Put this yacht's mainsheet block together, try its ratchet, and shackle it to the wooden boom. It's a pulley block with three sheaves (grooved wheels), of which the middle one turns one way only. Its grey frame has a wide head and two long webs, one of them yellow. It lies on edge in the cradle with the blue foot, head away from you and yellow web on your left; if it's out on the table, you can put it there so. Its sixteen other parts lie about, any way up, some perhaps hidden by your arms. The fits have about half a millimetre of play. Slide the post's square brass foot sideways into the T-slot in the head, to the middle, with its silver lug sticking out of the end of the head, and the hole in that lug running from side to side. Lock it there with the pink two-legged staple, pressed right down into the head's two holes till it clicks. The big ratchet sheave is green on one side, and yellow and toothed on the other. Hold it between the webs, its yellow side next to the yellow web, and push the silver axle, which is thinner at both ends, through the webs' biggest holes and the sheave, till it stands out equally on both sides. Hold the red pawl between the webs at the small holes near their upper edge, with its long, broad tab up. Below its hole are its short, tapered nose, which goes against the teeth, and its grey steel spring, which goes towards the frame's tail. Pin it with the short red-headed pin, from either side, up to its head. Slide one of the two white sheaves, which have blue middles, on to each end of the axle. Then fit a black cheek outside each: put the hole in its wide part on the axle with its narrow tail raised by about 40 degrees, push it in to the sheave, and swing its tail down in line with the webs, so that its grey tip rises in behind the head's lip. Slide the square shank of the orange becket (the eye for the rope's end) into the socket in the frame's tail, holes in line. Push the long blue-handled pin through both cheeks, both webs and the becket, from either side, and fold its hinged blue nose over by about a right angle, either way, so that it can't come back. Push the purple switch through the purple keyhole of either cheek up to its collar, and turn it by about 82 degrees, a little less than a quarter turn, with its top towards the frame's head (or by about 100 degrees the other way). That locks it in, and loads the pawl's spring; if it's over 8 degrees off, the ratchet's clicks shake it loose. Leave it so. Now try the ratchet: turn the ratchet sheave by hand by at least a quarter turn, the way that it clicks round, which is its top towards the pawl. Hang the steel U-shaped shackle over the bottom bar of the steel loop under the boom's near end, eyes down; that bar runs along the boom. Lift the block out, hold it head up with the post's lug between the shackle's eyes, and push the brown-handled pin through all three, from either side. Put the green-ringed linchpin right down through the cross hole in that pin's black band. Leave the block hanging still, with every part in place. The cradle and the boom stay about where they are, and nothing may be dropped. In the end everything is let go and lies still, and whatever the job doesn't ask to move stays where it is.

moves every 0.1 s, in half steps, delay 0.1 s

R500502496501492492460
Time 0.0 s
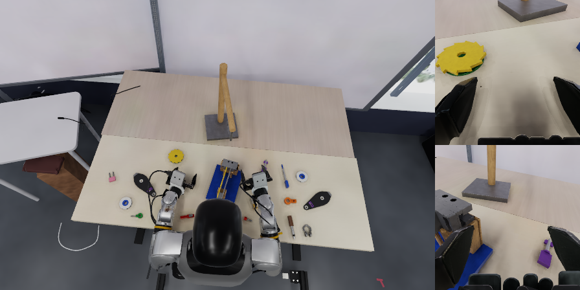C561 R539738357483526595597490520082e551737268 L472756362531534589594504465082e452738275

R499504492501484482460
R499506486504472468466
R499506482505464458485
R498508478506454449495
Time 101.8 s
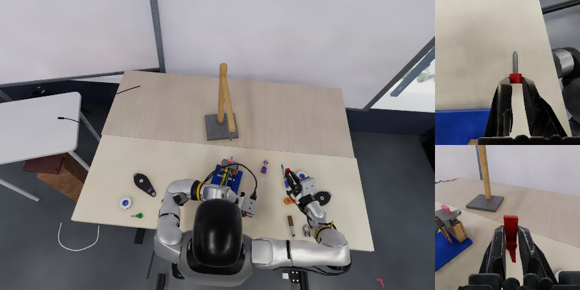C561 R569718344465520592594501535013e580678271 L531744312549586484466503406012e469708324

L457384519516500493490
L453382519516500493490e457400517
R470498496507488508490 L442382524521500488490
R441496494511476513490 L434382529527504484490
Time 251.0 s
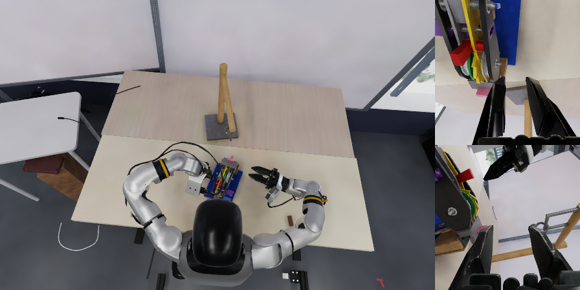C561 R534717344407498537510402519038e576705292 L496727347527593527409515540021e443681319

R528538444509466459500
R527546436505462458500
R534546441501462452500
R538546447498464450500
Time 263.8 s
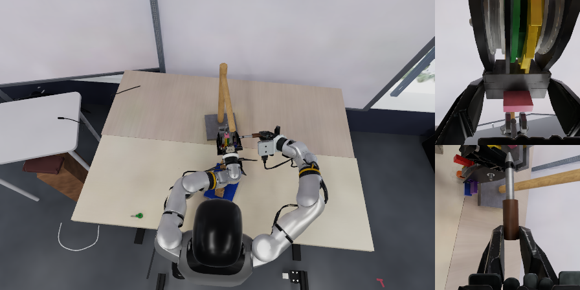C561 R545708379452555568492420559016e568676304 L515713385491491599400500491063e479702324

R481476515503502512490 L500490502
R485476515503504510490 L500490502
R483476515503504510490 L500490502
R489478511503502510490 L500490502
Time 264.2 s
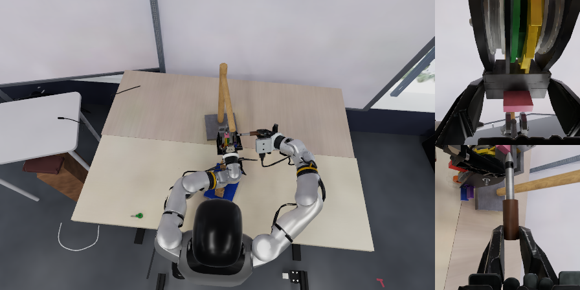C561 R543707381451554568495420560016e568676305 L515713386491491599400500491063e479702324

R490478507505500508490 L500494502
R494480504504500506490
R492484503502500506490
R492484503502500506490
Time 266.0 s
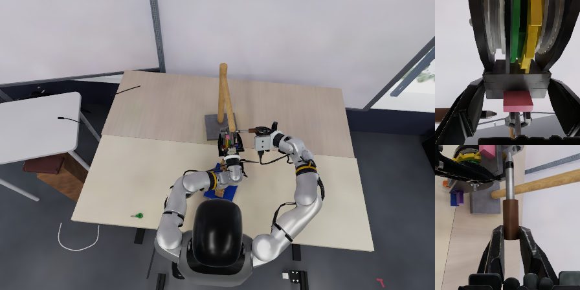C561 R542704382450551569499419559015e567676305 L517712383492490599400499492063e479701325

L494498496
L494498496
L496498496
L496498496
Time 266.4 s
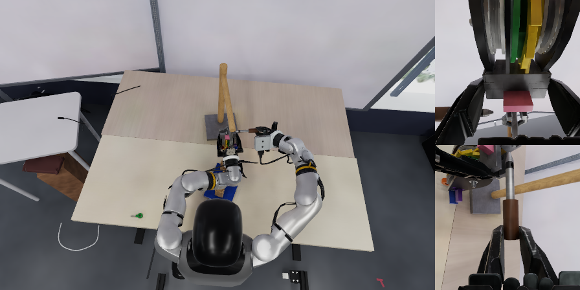C561 R542704382450551569499419559015e567676305 L516712383492490599400498492063e478700325

L500498494
L503498490e504488502
L503496492e504488502
L504502494
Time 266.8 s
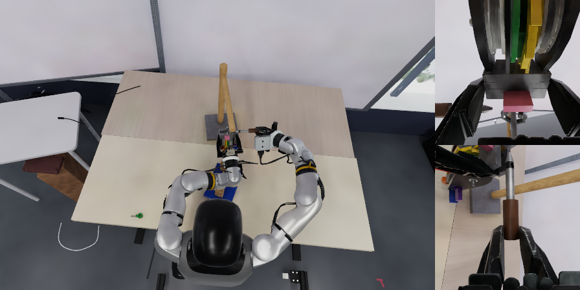C561 R542704382450551569499419559015e567676305 L516711382492488599400498492063e478700325

L500508496
L500504498
L498504498
L500504498
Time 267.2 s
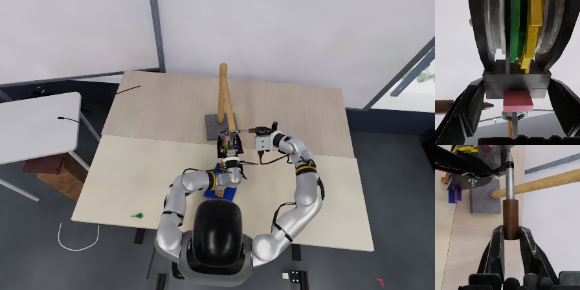C561 R542705382450551569499419559015e567676305 L516711381493488599400498492063e479699325

hold
hold
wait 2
R494500500500498498490 L498504496
R488500501498498496490 L499504490498500498490
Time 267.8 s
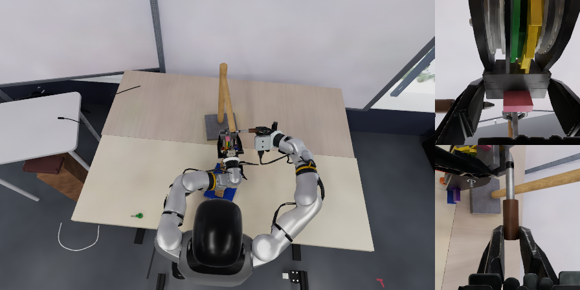C561 R542705382450551569498419559015e567676305 L516712381493489599400498492063e479699325

R490500501 L499504488
R492498501 L499502490
R488500497 L501500490
R490500497 L502498494
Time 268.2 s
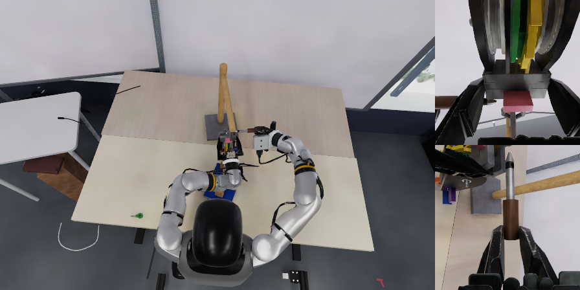C561 R540705383450553569498420560015e567676306 L516713379492491599400499492063e478699325

R494498498 L502498496
L502496498
L502496500
L502496500
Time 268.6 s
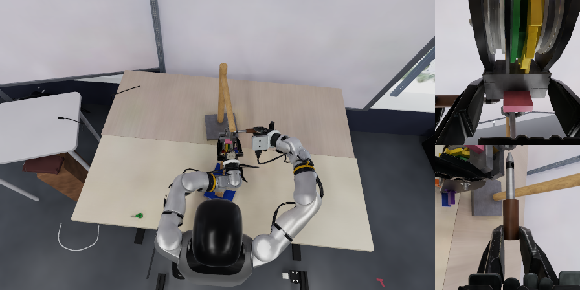C561 R539705382450553568497420560015e567675306 L516713379492491599400499492063e478699325

L502496500
hold
hold
hold
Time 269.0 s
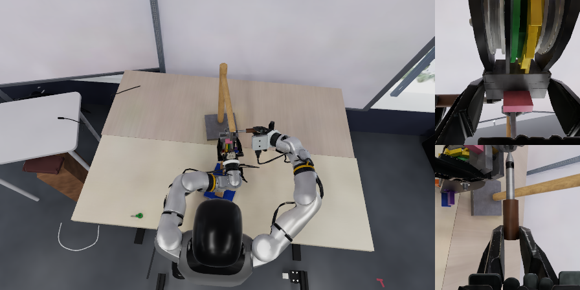C561 R539705382450553568497420560015e567675305 L516712378493490599400499492063e478699325

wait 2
R496502500
R492502499500498500490
R490502499
R488500499
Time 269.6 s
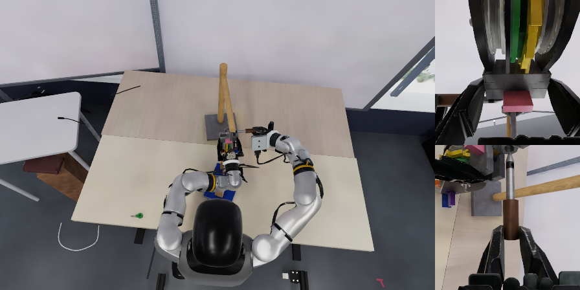C561 R539705382450553568497420560015e566675305 L516712378493490599400499493063e478699325

R486500499
R488502499
R488504499
R486502499
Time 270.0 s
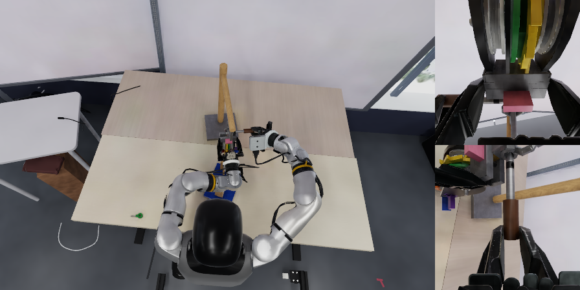C561 R537705382450553568496420560015e566675305 L516712378493490599400499493063e478699325

R484502499
R482502499
R486502499
R492502499
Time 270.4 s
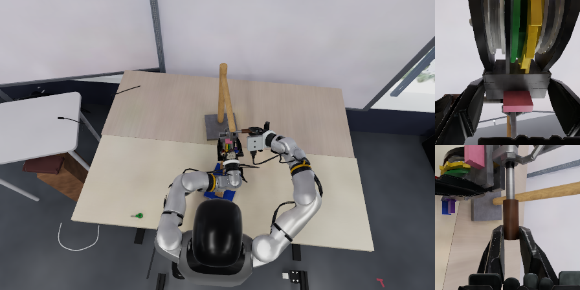C561 R535705382450553568496420560015e566674305 L516712378493490599400499493063e478699325

hold
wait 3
R494500500
R490500501
R484500499
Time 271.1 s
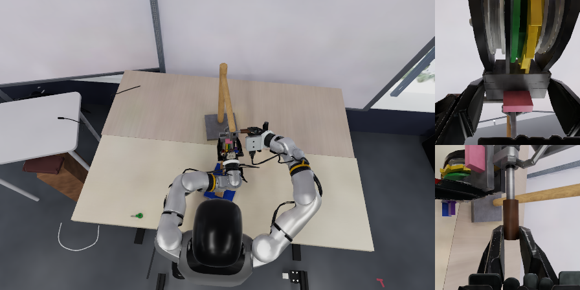C561 R534705382450553568496420560015e566674305 L516712378492490599400499492063e478699325

R480500497
R474500496
R468500496
R470498496500494502490
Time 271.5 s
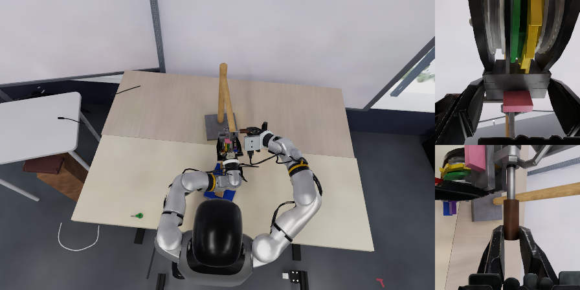C561 R533705382452554569497420560015e566673305 L515712379491490599400499491063e478699325

R468498496502494502490 L506502498
R466496494500492502490 L508502497
R461496493500492502490 L506502498
R459496493500490502490 L506502498
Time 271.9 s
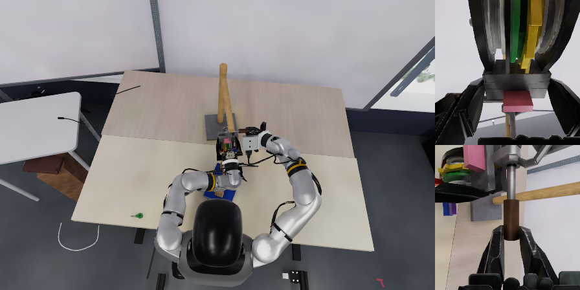C561 R532705382453554570498420560016e565672305 L515712379490490599400499490063e478698325

R459496493500492504490 L506502498
R461496493502490504490 L504502500
R461496491500490504490
R461496491500488504490
